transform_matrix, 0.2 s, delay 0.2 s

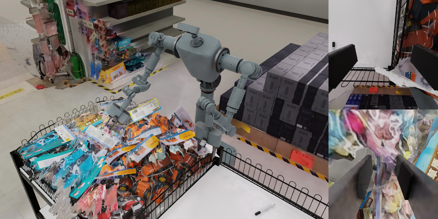R 560 -379 155, 51 -37 -78, 43 -67 60, 36. L 461 411 322, -1 1 -100, 2 -100 -1, 87. Camera 1531 1061 1458, -61 -56 -56, -67 74 0
right matrix: 0.745 0.427 0.512 0.560 0.640 -0.673 -0.370 -0.379 0.186 0.603 -0.776 0.155; gripper: 0.036
left matrix: 1.000 0.021 -0.007 0.461 0.021 -1.000 0.005 0.411 -0.007 -0.005 -1.000 0.322; gripper: 0.087

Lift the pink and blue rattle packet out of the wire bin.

right matrix: 0.747 0.428 0.509 0.566 0.639 -0.675 -0.369 -0.388 0.186 0.601 -0.778 0.139; gripper: 0.029
left matrix: 1.000 0.021 -0.008 0.461 0.021 -1.000 0.004 0.411 -0.008 -0.005 -1.000 0.322
